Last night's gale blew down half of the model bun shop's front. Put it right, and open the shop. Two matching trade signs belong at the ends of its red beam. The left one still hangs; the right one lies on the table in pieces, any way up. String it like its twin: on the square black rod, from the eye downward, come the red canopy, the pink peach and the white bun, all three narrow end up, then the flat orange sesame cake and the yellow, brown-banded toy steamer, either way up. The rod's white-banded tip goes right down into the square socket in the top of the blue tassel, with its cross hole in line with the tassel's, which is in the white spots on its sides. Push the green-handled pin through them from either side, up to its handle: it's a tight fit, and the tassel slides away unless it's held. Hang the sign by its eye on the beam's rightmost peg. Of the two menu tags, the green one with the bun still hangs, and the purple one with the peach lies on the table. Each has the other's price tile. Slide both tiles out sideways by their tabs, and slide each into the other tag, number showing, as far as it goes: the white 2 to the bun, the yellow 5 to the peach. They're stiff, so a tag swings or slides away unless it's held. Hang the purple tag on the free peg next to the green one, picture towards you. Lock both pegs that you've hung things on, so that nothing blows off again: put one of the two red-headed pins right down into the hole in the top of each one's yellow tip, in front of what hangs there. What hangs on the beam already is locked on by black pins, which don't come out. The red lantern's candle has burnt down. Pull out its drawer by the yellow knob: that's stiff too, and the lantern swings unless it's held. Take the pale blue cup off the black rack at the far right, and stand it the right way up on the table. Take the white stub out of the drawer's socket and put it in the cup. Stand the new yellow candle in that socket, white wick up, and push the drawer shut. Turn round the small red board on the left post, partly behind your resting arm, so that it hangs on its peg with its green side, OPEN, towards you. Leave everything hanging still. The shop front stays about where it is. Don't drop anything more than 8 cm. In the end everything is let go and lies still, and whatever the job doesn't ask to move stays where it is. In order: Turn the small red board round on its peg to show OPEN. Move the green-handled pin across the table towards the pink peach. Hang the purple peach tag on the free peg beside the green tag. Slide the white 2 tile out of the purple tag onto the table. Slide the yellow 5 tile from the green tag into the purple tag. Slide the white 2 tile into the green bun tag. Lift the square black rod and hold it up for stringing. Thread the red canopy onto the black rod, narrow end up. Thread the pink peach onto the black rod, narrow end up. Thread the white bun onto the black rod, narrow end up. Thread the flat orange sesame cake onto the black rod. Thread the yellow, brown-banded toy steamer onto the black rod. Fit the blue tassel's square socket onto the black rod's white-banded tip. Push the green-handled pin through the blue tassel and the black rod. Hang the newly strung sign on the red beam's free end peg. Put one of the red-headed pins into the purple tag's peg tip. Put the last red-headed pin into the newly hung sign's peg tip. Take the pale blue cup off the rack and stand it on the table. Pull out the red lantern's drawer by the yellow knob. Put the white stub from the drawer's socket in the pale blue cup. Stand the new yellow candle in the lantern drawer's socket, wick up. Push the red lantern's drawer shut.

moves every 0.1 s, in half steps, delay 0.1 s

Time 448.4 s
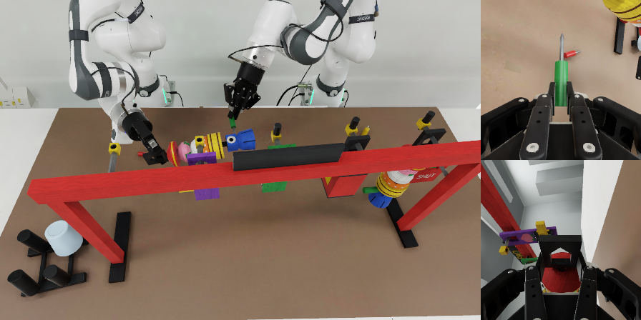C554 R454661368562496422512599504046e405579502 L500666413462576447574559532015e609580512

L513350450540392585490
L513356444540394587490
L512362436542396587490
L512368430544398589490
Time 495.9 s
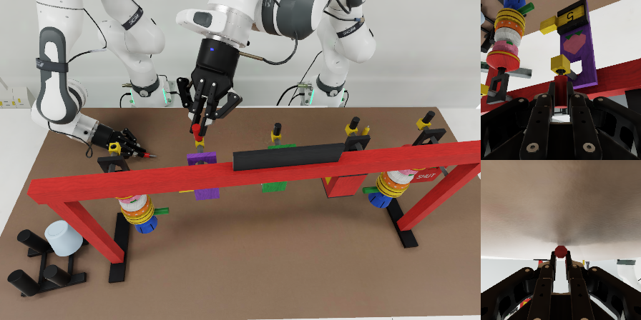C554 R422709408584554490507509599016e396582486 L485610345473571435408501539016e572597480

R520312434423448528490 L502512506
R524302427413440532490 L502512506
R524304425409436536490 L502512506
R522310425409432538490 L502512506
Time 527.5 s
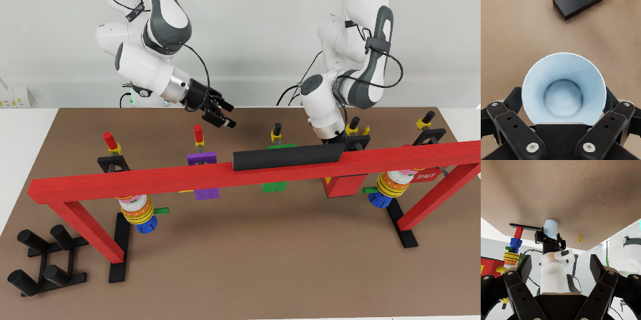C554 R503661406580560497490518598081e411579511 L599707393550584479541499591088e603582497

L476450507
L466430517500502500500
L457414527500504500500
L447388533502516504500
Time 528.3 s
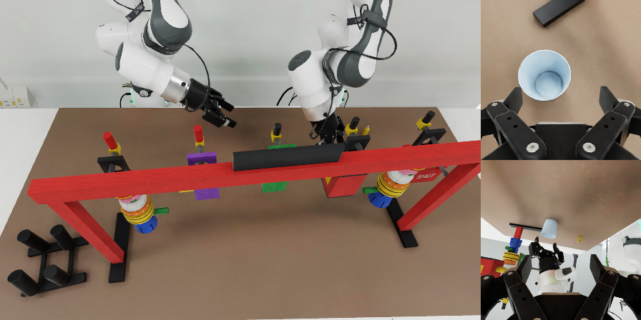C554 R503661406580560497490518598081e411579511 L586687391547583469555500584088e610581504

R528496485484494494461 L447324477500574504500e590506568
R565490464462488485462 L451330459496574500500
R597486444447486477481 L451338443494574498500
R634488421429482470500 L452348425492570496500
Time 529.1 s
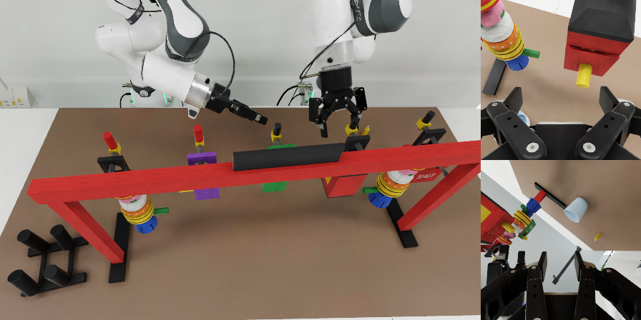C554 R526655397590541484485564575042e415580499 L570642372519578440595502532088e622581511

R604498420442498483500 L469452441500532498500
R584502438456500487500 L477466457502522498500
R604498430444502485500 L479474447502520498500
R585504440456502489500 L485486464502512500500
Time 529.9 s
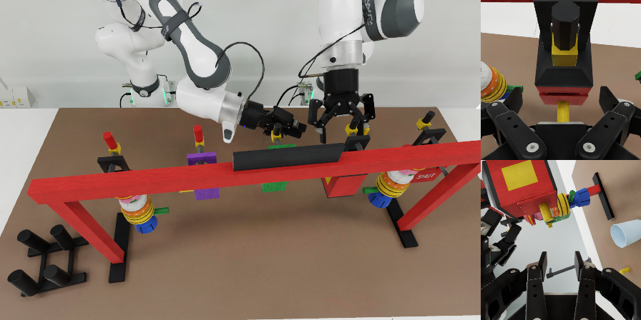C554 R551650383595514473494595529042e424588477 L566635359511575435599499515088e616581505

R598508428446512491500 L499532466504506502500
R584514436458510493500 L499536466504504502500
R553520449476508495500 L499528472504504502500
R529520461488506498500 L497520476504504502500
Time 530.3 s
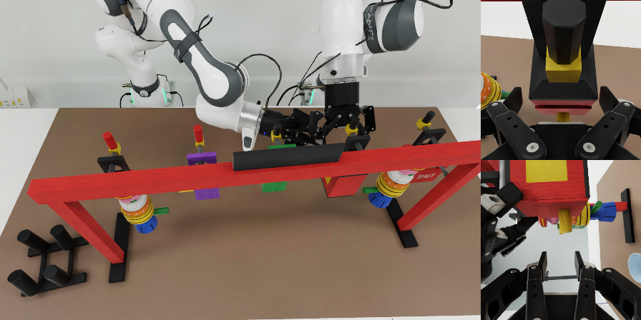C554 R564648376595502468499600504042e430594469 L567640354510575435599498513088e612581502

R515516472496506498500 L496508484504504504500
R506514480498506498500 L496500490504504504500
R506516486 L496496496
R506518488 L496496500
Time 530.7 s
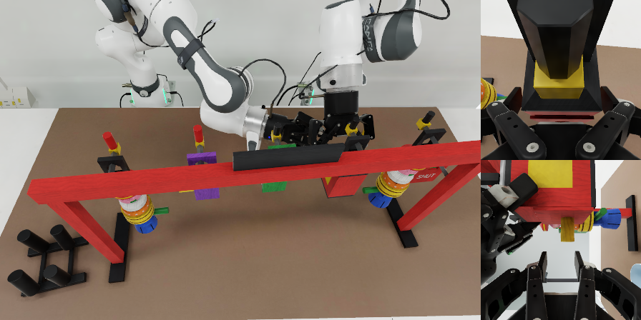C554 R566648373594500467500600499042e432597466 L567643351510575435599498513088e609581500

R506520488 L496496502
R504516490 L496496502
R502510492 L498496502
R502502496 L498496502
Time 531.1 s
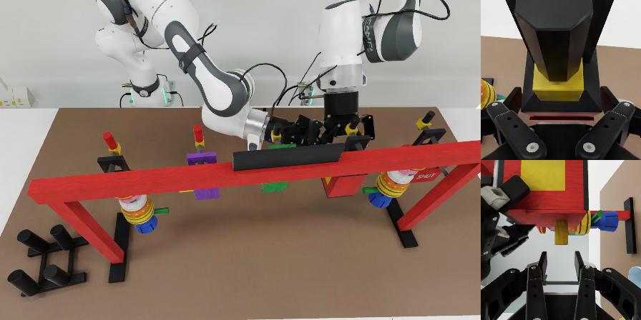C554 R566650372594500466500600500042e433598465 L567643351510575435599498513088e609581500

L498496502504502502460
R500494502 L498496502502502502460
R498496502 L498498502502500500460
R498498502 L500500504500500500460
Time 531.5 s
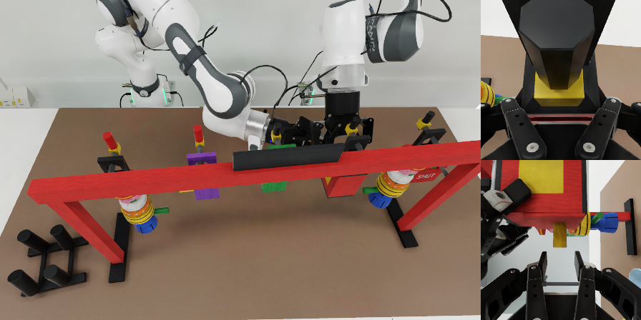C554 R567650371594499466501600500042e433598464 L566643351508576436599500512067e609581500

R496500502 L502500504500500500460
R496500502 L502500504500500500460
R496500502 L500500504500500500460
R496500502
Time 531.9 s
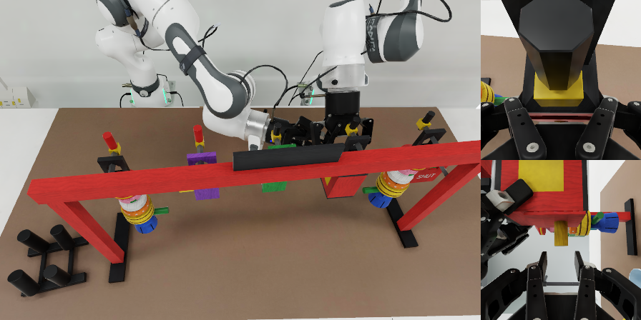C554 R567650371594499465501600500042e433598464 L566643351508576436599500512067e609581500

R496500502
R496500502
R496500504
R498500504
R498500504
R498500504
R498498504
R498498504
R498498504
R500500490
R501500476
R503498462498502502500
R505498448
R511500452
R515506458
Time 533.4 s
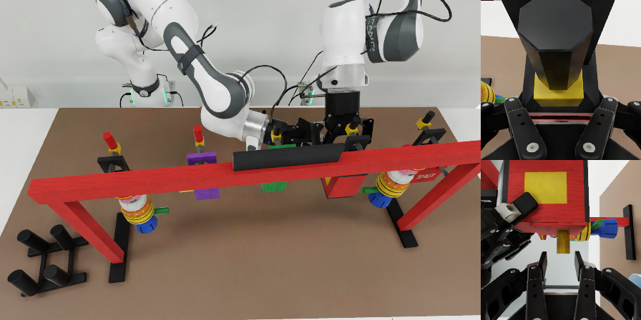C554 R565649368593500463500600498042e433598464 L566643351508576436599499512067e609581500

R519512470
R521516478
R520514482
R518514484
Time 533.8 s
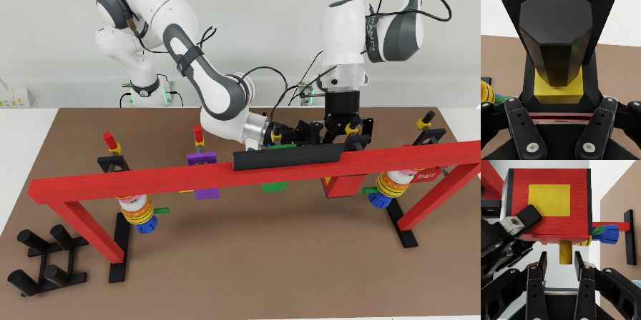C554 R565649365593499463500600498042e433600463 L566643351508576436599500512067e609581500

R518512486502496500460
R520512486502496502460
R518510488502496500460
R514502488502498498478
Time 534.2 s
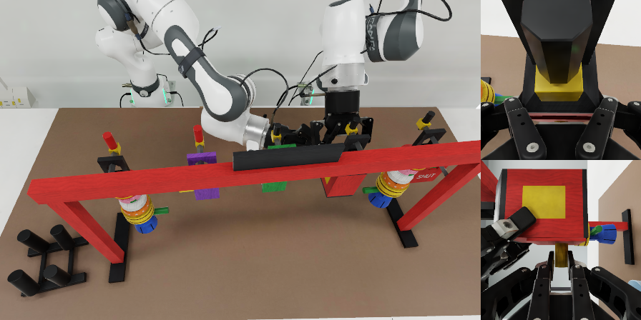C554 R566650365593500464499600498020e434600462 L567643351508576435599499512067e609581500

R510500490500500498481
R508500492500500498481
R506500498500500498481
R506500506
R504500520
R503502534
R501502550
R498502564
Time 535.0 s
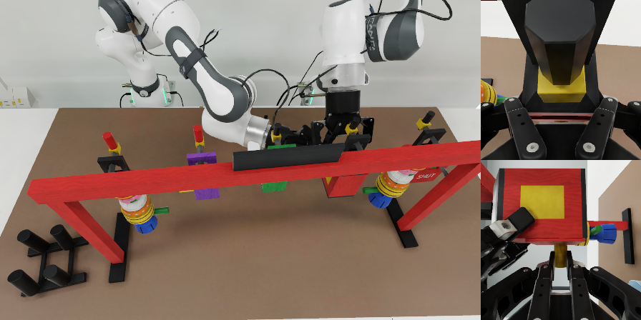C554 R566650365593501464499600499019e434601462 L567643351509576435599498511067e609581500

R498502578
R498502590
R498502598
R498502602
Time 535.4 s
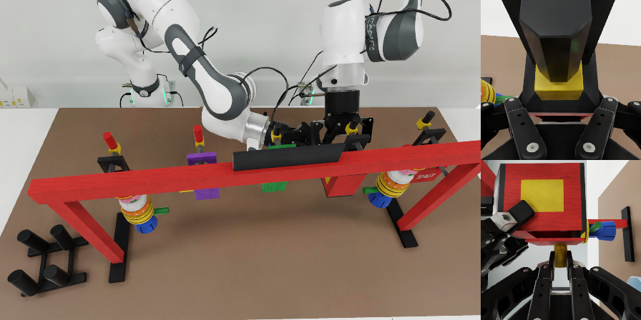C554 R565650368593501463499600500019e433599464 L566643351508576436599499512067e609581500

R500502598
R500502594
R502502584
R502502574
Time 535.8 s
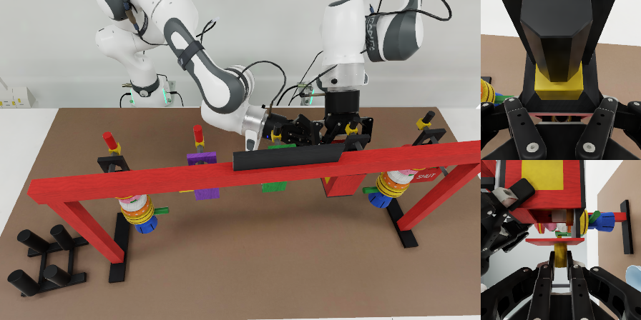C554 R565650374593501463499600500019e432596467 L566643351508576436599499512067e609581500

R504502564
R505502558
R507502554
R507502552
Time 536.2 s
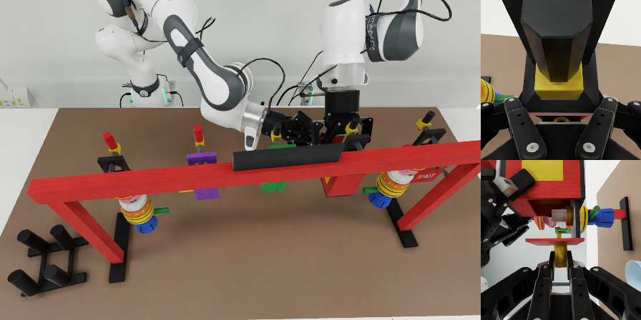C554 R564650377593501463499600500019e431594469 L566643351508576436599500512067e609581500

R507502550
R507502550
R507502550
R507502550
R507502550
R507502550
R507502550
R507502550
R507502550
R500500500500500500490
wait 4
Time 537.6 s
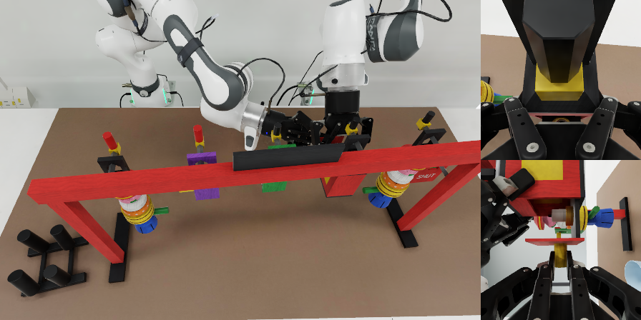C554 R564650377593501463498600500019e431594469 L566643351507576436599500512067e610581500

hold
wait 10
R500500506
R500500510
R500500518
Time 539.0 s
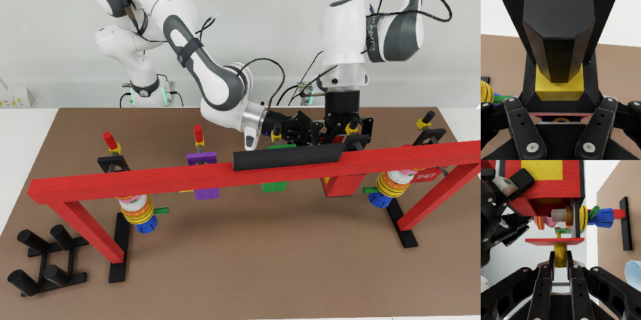C554 R564650377593501463499600500019e431594469 L566643351507576436599500512067e610581500

R497500526
R497500536
R497500544
R495500550
R495500556
R493500558
R493500556
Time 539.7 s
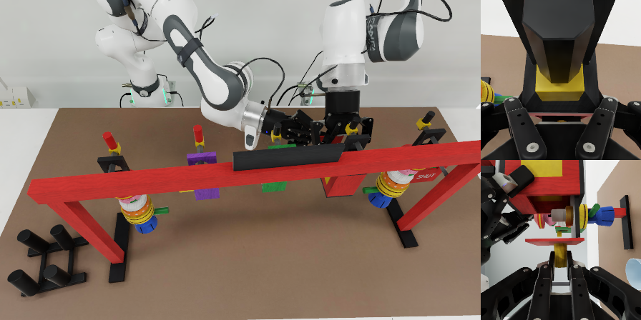C554 R564650378593501463499600501019e431594469 L566643351507576436599500511067e610581500

R493500550
R493500544
R493500540
R495500538
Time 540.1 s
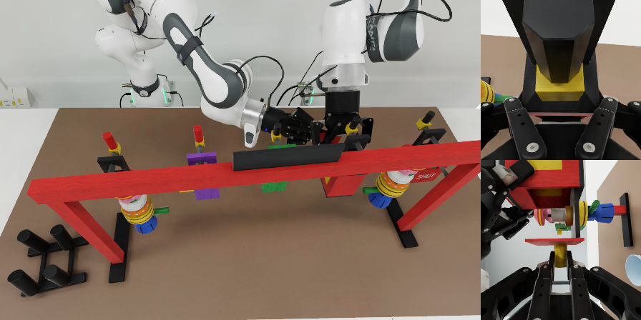C554 R564650380593501463499600501019e430593471 L566643351508576436599500511067e610581500

R495500538
R495500538
R495500538
R495500536
R495500536
R495500536
R495500536
R495500536
R495500536
R493500540
R493500542
R493500548
R493500554
R493500554
R493500552
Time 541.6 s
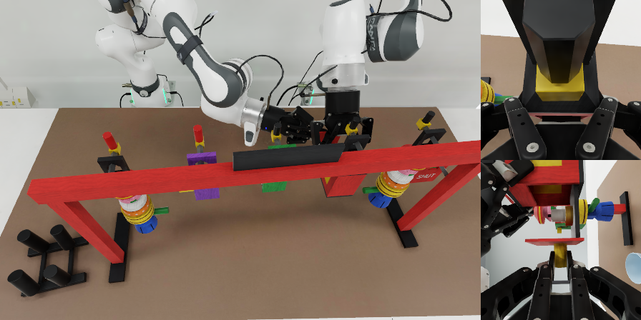C554 R564650382593501463499600501019e430593471 L566643351508576436599500511067e610581500

R493500548
R493500542
R493500538
R493500536
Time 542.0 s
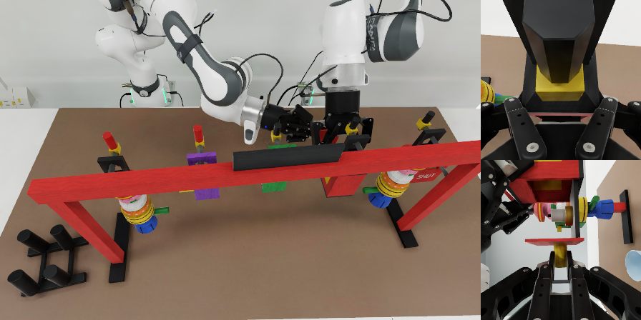C554 R564650383593501463499600501019e430592472 L566643351508576436599500511067e610581500

R493500532
R493500530
R493500530 L500500498500498500518
R493500530 L500498498500498500518
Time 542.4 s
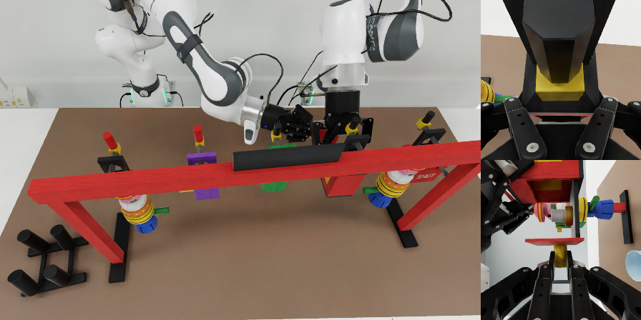C554 R564650383593501463500600501019e430592472 L566643351508576436599500511067e609581500

R493500530 L500498498500498500518
R493502528 L500498498500500498514
R488502516 L500494504
R484504504 L500490512
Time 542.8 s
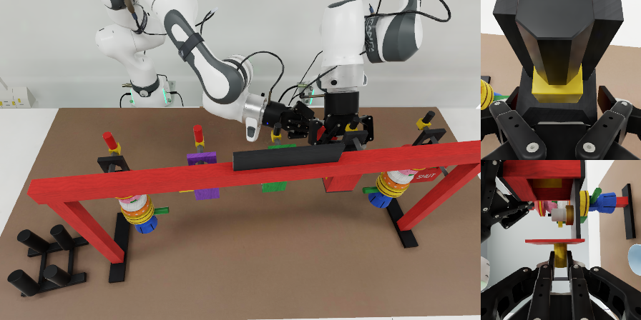C554 R565650386593500464500600501019e430591473 L566643351508576436599500513085e609581500

R486506498 L497478524
R490504494 L497466536
R492504492 L495454556504502500500
R496504492 L496444576506502504500
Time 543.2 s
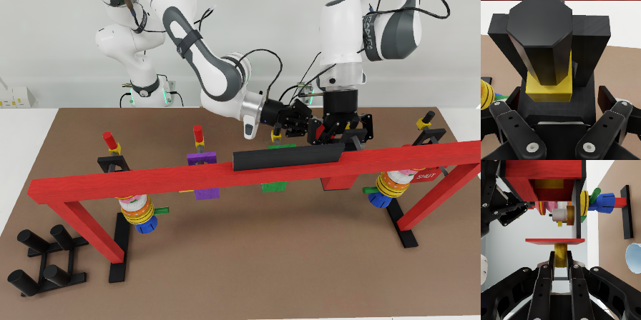C554 R563650387593501464499600500019e429590475 L565641352510576436599499514085e610581501

R498504494 L500452600520498508500
R498504494 L501464618530494513500
R498504494 L499490614548484519460
R498502494 L495512604561478523460
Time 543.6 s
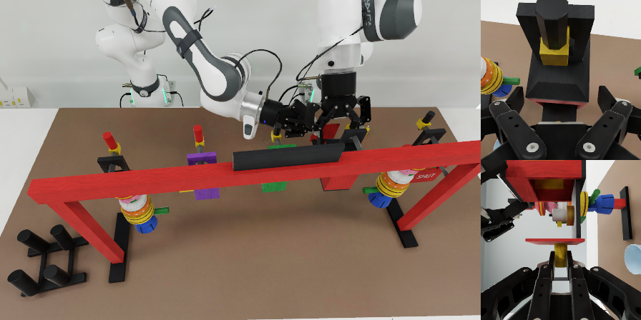C554 R563650387593501464499600499019e429590475 L565637362511582443598500519085e613581503

R500502496 L494524564565478522460
R500502496 L497526524562482515469
R500502496 L498518486546488509484
R500502496 L497512466532492501494
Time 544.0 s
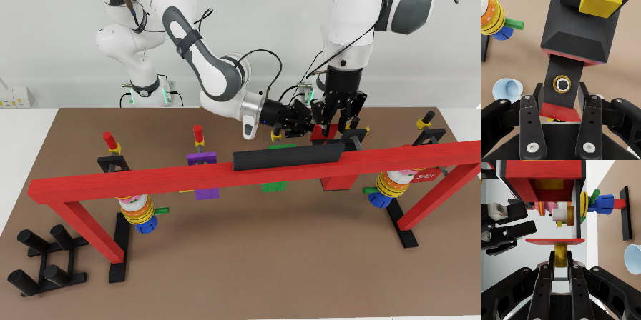C554 R563650387593501463499600499019e429590475 L565641372504597476594505535039e608581500

R500502496 L493506472518498496500
R500502496 L494500484510504496500
R500502496 L500496494506506500500
R500502496 L508492504506508502500
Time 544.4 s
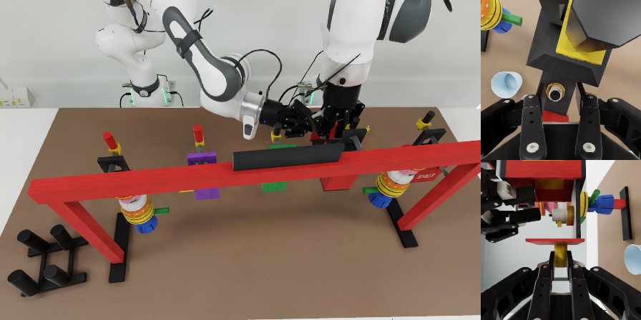C554 R563650387593501463499600499019e429590475 L562643368508598482592500539038e597583494

R500502496 L514492508506508504500
R500502496 L514492508506508504500
R500502496 L510496508504506504500
R500502496 L504498506502506504500
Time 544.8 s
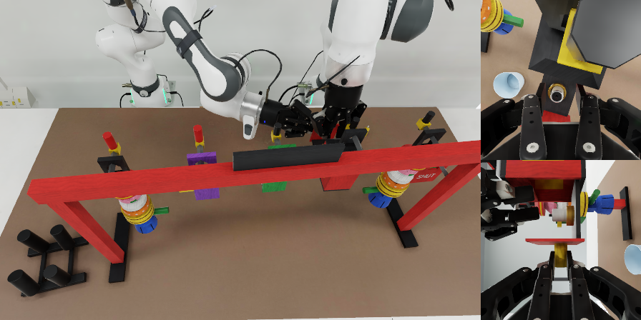C554 R563650387593501463499600499019e429590475 L564642368507598483593500537038e596584493

R500502496 L498500508
R500502496 L496500508
R500502496 L496500508
L496500508
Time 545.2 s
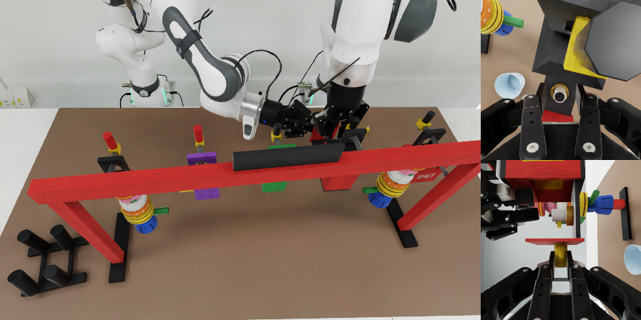C554 R563650387593501463499600500019e429590475 L565642368506598484593500535038e596584493

L496500508
L496500508
L496502506
L498504506
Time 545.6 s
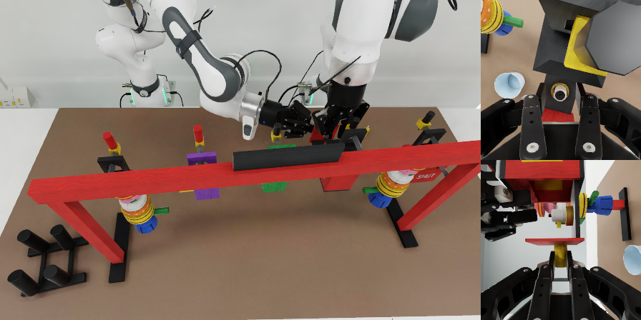C554 R563651387593501463499600500019e429590475 L564641368505599484594501535038e597583494

L498504504
hold
hold
hold
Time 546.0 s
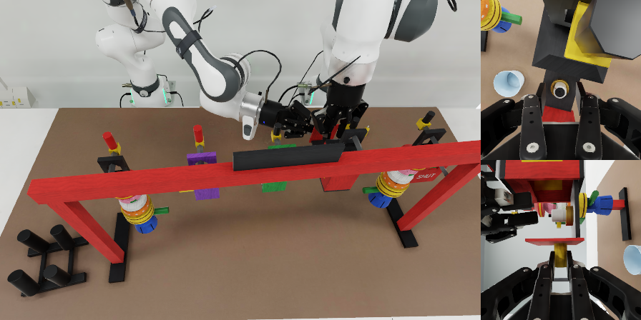C554 R563651387593501463499600500019e429590475 L564642369505599484594501535038e598583494

hold
L502500496
L502500496
L502500496
L502500496
L502500496
L500500506
L498500516
L495500524
L493498530498498502500
L495496522
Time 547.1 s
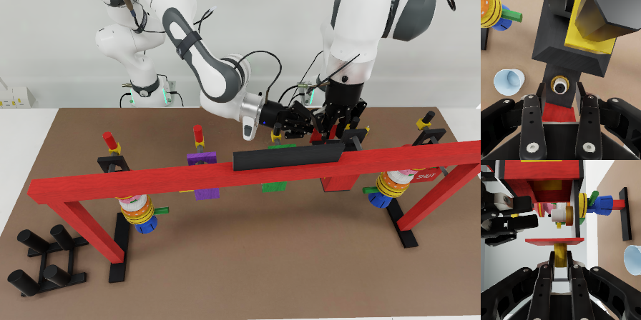C554 R563651386593501463499600500019e429590475 L564642371505599484594501535038e599583495

L500498514
L504498508
L504500502
hold
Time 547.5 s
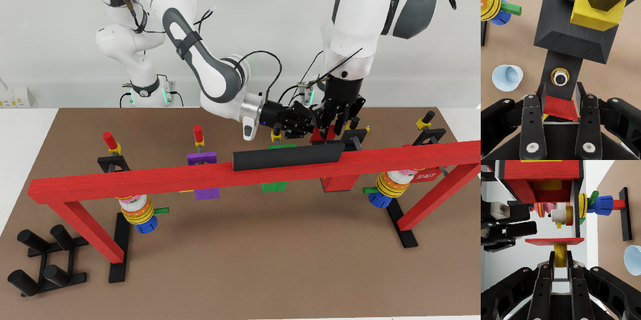C554 R563651386593501463499600500019e429591475 L563641373503599484594502535038e602582496

hold
hold
hold
hold
